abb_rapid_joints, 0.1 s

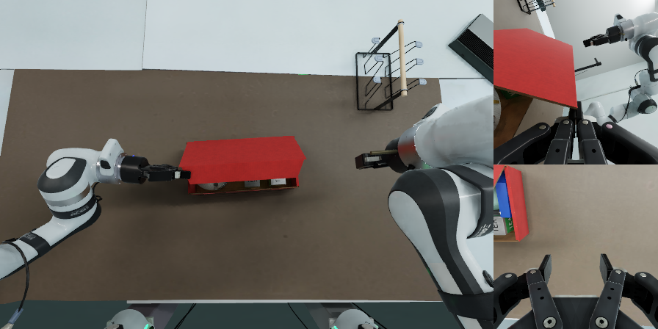R joints 40 -1 -32 -104 -1 103 5, 553 -320 273, 0 -1 -100, 8 -100 1, 61. L joints 56 36 -65 -122 -64 110 59, 527 159 207, -9 -100 -1, -29 2 96, 4. Camera 458 11 882, 15 -2 -99, 1 -100 2
T_ROB_R: MoveAbsJ [40.5,-1.2,-32.2,-103.9,-1.0,103.1,5.5], vmax, fine, tool0;
T_ROB_R: g_MoveTo 60.9;
T_ROB_L: MoveAbsJ [55.9,35.5,-65.4,-121.7,-63.5,109.9,59.5], vmax, fine, tool0;
T_ROB_L: g_MoveTo 3.8;

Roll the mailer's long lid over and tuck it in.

T_ROB_R: MoveAbsJ [40.5,-1.2,-32.2,-103.9,-1.0,103.2,5.5], vmax, fine, tool0;
T_ROB_R: g_MoveTo 61.5;
T_ROB_L: MoveAbsJ [58.5,33.1,-67.7,-125.4,-62.8,113.2,73.9], vmax, fine, tool0;
T_ROB_L: g_MoveTo 0.3;
